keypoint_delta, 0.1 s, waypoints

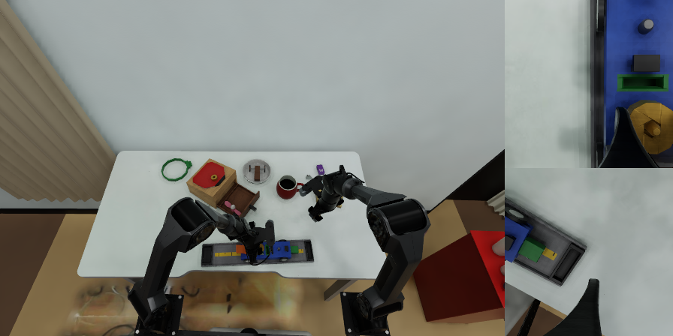R 242 898 422, 1 100 2, 81 -2 59, 74. L 17 1001 329, 36 93 2, 4 1 -100, 36. Camera 1065, -1 82 57, 100 1 0

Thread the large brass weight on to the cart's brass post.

R499501500499500497505499503 L500508501496500534498501462
